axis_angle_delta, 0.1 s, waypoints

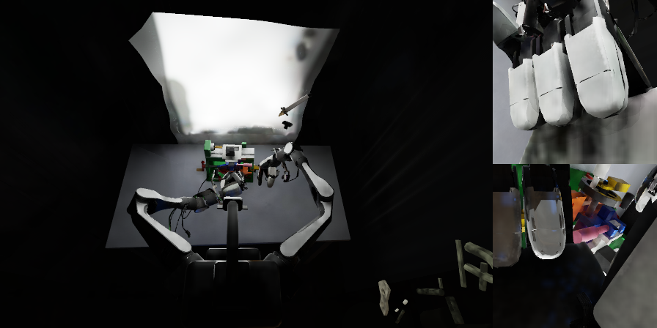R 396 -150 133, -76 61 -21, -50 -34 80, 89, tips 34 133 70, 39 17 79, 26 76 4, 40 74 -8, 53 73 -26. L 444 4 152, 73 -24 -64, -7 -96 29, 28, tips 36 -101 71, 36 -46 72, 20 -73 12, 33 -72 -2, 47 -71 -16. Camera -172 -18 1301, 51 -3 -86, -1 -100 2

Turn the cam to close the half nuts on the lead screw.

right position: 0.0 0.0 0.0; rotation: 0.93 -0.34 -0.12 0.8; gripper: 9.4; thumb: 0.0 -0.2 0.0; index: 0.0 0.2 0.0; middle: 0.0 0.0 0.0
left position: -0.7 0.8 2.5; rotation: 0.25 -0.96 0.11 0.7; gripper: 3.5; thumb: 0.0 0.0 0.0; index: 0.0 -0.1 0.0
